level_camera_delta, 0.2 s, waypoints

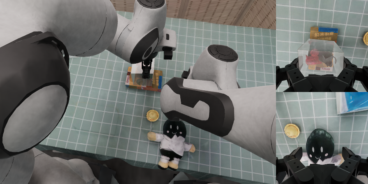R 155 730 209, -11 98 -19, 98 7 -21, 85. L 31 717 407, 0 100 0, -5 0 -100, 78. Camera 827, 0 92 39, 100 0 0

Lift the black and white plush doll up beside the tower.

R497516499499503499500 L499499498500501500460
